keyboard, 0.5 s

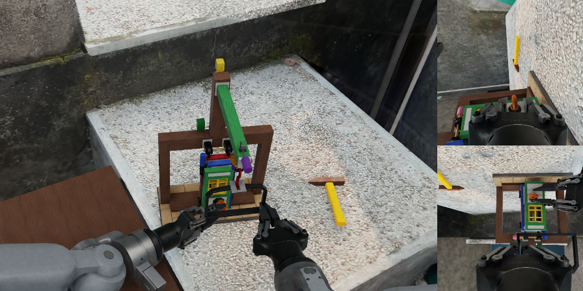R 127 661 532, -17 28 94, -98 0 -18, 5. L 57 788 616, 75 18 64, -21 98 -4, 30. Camera 869, 5 69 72, 100 -7 0

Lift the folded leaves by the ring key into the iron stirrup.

R> x5 L> d1 x30
